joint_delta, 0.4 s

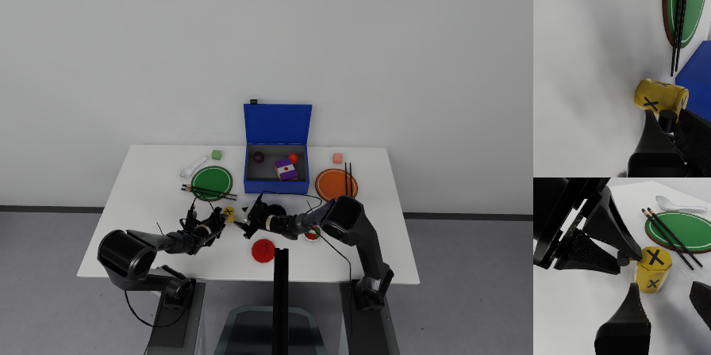R joints 54 119 -49 -12 -39 4, 252 119 57, 39 80 -45, 90 -44 0, 56. L joints -25 79 -8 -3 -24 -88, 237 185 57, 65 -32 -69, 62 -30 72, 31. Camera -194 15 988, 55 1 -83, 1 -100 -1

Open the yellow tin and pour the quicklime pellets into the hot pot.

R515587396517518495500 L500500500500500500499
